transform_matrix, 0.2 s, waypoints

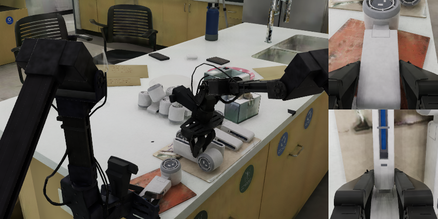R 565 -88 37, 15 13 -98, 63 -77 -1, 21. L 407 61 28, 75 -61 -27, -63 -77 1, 44. Camera -285 107 577, 90 -10 -42, -11 -99 0
right matrix: 0.758 0.635 0.152 0.565 0.621 -0.773 0.133 -0.088 0.202 -0.006 -0.979 0.037; gripper: 0.021
left matrix: 0.211 -0.632 0.745 0.407 -0.161 -0.775 -0.612 0.061 0.964 0.010 -0.265 0.028; gripper: 0.044

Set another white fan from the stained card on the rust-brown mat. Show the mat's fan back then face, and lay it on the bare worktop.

right matrix: 0.749 0.639 0.172 0.566 0.625 -0.769 0.133 -0.089 0.218 0.008 -0.976 0.086; gripper: 0.000
left matrix: 0.211 -0.628 0.749 0.405 -0.153 -0.778 -0.609 0.070 0.965 0.014 -0.261 0.068; gripper: 0.000
